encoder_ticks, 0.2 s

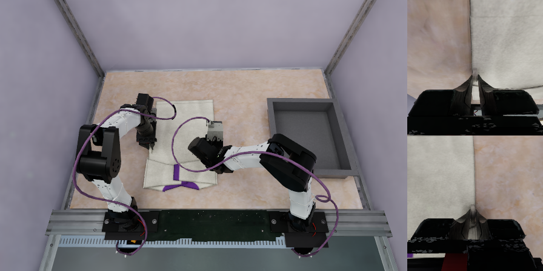R joints 59 111 58 -1 47 44, 302 -1 22, 83 -1 -56, -2 -100 0, 12. L joints -8 101 64 -43 -1 -8, 306 264 22, 15 1 -99, 1 -100 -1, 12. Camera -173 7 947, 50 3 -87, 1 -100 -3
2723,3313,2713,2036,2578,2552,12,1959,3200,2778,1554,2031,1957,12

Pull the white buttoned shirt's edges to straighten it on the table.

2723,3302,2721,1998,2565,2545,0,1956,3201,2786,1545,2026,1955,0
